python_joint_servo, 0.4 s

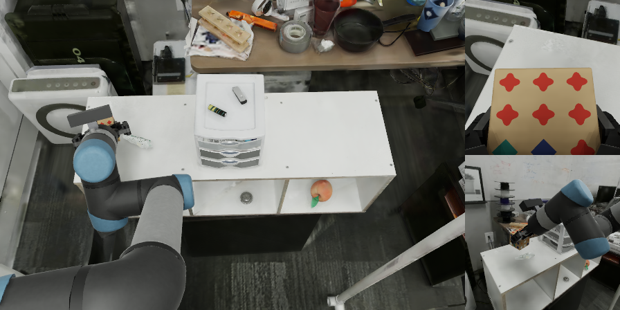R joints -173 -66 113 -183 -83 -7, 659 246 153, 69 21 -70, 29 -96 0, 56. Camera 108 -77 1053, 46 -1 -89, -2 -100 0
arm.servo_j([-3.024, -1.148, 1.977, -3.193, -1.440, -0.124])
arm.gripper.move(0.056)

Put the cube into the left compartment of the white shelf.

arm.servo_j([-2.949, -1.081, 2.216, -3.497, -1.504, -0.067])
arm.gripper.move(0.016)
